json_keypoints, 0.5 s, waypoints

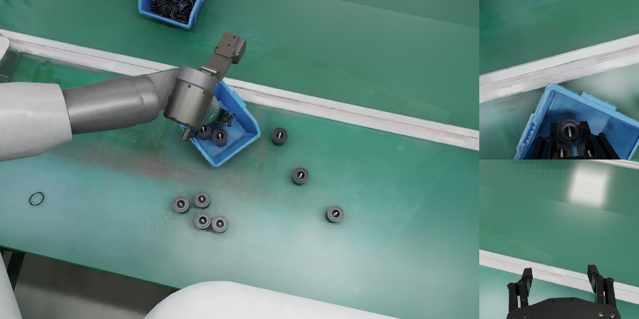R 460 -339 206, 77 19 -60, 26 -96 3, 72. L 427 157 45, 28 -5 -96, -20 -98 0, 30. Camera 126 45 903, 25 5 -97, 21 -98 0
{"right": {"points": [367.3, -362.3, 278.7, 448.2, -294.7, 205.1, 472.3, -383.9, 207.7]}, "left": {"points": [393.7, 162.9, 160.6, 421.9, 131.9, 45.3, 432.0, 181.2, 45.5]}}

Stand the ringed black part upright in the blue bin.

{"left": {"points": [392.4, 162.4, 154.9, 421.0, 133.5, 39.6, 430.4, 178.9, 39.9]}}
